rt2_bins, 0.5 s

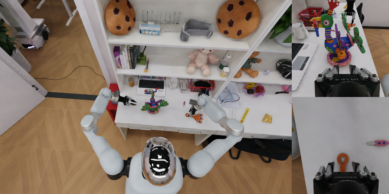R 523 -363 40, 4 17 -99, 96 -28 -1, 49. L 585 153 141, -1 -83 -55, -100 1 1, 28. Camera -86 42 1442, 49 1 -87, 0 -100 -1

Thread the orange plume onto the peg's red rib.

0 129 132 115 128 128 128 131 128 128 128 128 128 128 185
